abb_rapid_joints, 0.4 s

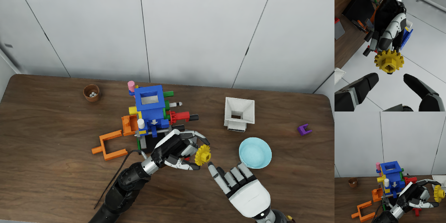R joints 6 -51 9 -41 -63 -4 -32, 291 -165 296, 80 51 -30, -5 56 83, 37, tips -6 128 182, -7 183 178, -16 123 108, -30 128 112, -51 130 118. L joints -19 -3 -27 -12 -18 10 -13, 333 -130 272, -49 -77 41, 84 -29 46, 58, tips 52 122 170, 48 199 164, 39 129 100, 54 131 101, 76 130 103. Camera 102 -56 1005, 44 4 -90, 8 -100 0
T_ROB_R: MoveAbsJ [6.5,-50.6,8.9,-41.3,-63.2,-4.4,-31.9], vmax, fine, tool0;
T_ROB_R: g_MoveTo 37.4;
T_ROB_R: Set_thumb [-5.9,127.5,181.5];
T_ROB_R: Set_index [-6.7,183.0,177.7];
T_ROB_R: Set_middle [-16.2,122.8,108.5];
T_ROB_R: Set_ring [-29.8,128.3,112.1];
T_ROB_R: Set_little [-51.0,129.9,118.1];
T_ROB_L: MoveAbsJ [-18.6,-3.5,-27.1,-12.0,-18.2,10.5,-13.2], vmax, fine, tool0;
T_ROB_L: g_MoveTo 58.3;
T_ROB_L: Set_thumb [51.5,121.8,170.1];
T_ROB_L: Set_index [47.6,199.2,164.3];
T_ROB_L: Set_middle [39.4,128.6,100.3];
T_ROB_L: Set_ring [54.3,130.8,101.3];
T_ROB_L: Set_little [76.0,130.2,103.0];

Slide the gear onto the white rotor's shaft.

T_ROB_R: g_MoveTo 44.2;
T_ROB_R: Set_thumb [-5.8,127.7,181.5];
T_ROB_R: Set_index [-6.7,182.9,177.7];
T_ROB_R: Set_middle [-16.2,122.9,108.4];
T_ROB_L: MoveAbsJ [-18.7,-3.4,-27.3,-11.6,-18.2,9.4,-13.3], vmax, fine, tool0;
T_ROB_L: g_MoveTo 11.7;
T_ROB_L: Set_thumb [51.6,121.7,170.1];
T_ROB_L: Set_index [47.6,199.1,164.3];
